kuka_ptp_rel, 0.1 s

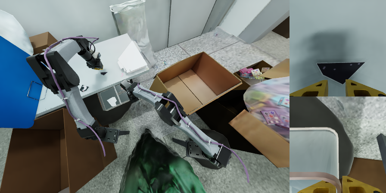R joints 58 165 139 -49 -4 115, 297 193 -93, 8 25 -96, -82 -53 -21, 2. L joints 20 136 118 -62 2 9, 476 478 56, 19 4 -98, 18 -98 0, 13. Camera 57 11 559, 38 11 -92, 14 -99 -6

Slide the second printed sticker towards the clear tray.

R: GRIP(0.0)
L: PTP_REL {A1 -0.21, A2 3.30, A3 4.33, A4 -0.91, A5 -0.13, A6 -0.28}
L: GRIP(12.6)
